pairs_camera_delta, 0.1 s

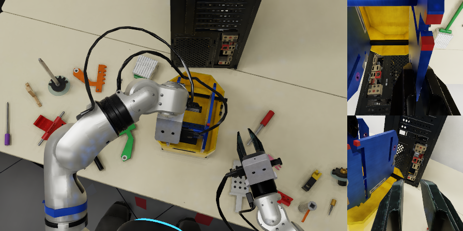R 151 42 772, -24 -89 39, 93 -32 -15, 18. L 5 -42 794, 7 -10 99, -98 -18 5, 6. Camera 942, 0 -32 -95

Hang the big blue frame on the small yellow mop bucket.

R: position x=+1 y=+22 z=+12 rotation rx=+4.0 ry=+2.1 rz=-10.7 grip=+1 | L: position x=-1 y=+7 z=-1 rotation rx=+0.2 ry=-0.2 rz=+0.3 grip=-6
